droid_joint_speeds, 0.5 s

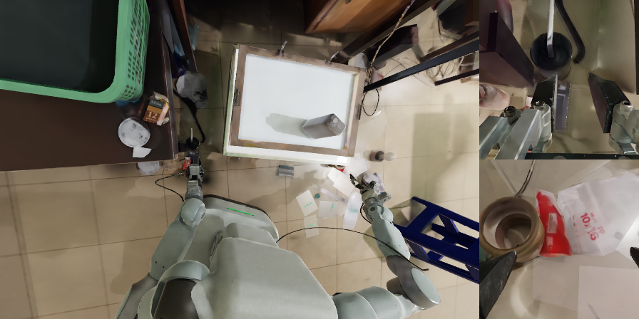R joints -17 18 -69 52 101 -4 -15, 451 -695 156, 57 -9 -82, -17 -99 0, 100. L joints 116 -72 -31 -128 -36 28 -33, 246 324 208, 60 24 -76, 33 -94 -4, 28. Camera 344 249 1089, -3 -17 -99, 32 -94 15

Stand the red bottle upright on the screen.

[0.00, 0.00, 0.00, 0.00, 0.00, 0.00, 0.00, 0.00, -0.45, 0.56, 0.18, 0.20, -1.45, 0.51, -1.07, 0.39]
